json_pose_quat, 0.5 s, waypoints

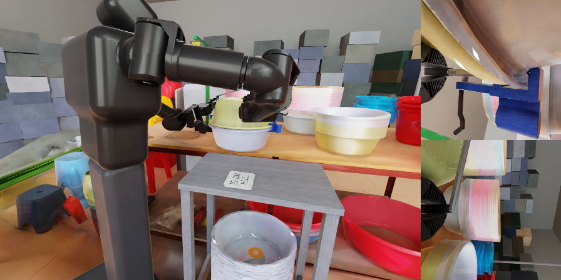R 668 -191 252, 100 9 0, 9 -100 1, 12. L 634 153 243, 93 7 35, -7 100 0, 12. Camera -275 -706 360, 68 68 -28, 71 -71 0
{"right": {"position": [0.668, -0.191, 0.252], "rotation": [0.029, -0.705, -0.035, -0.707], "gripper": 0.012}, "left": {"position": [0.634, 0.153, 0.243], "rotation": [0.821, -0.022, 0.569, 0.029], "gripper": 0.012}}

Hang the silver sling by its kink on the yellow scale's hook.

{"right": {"position": [0.669, -0.191, 0.266], "rotation": [0.030, -0.705, -0.034, -0.708], "gripper": 0.000}, "left": {"position": [0.635, 0.154, 0.257], "rotation": [0.823, -0.021, 0.567, 0.032], "gripper": 0.000}}
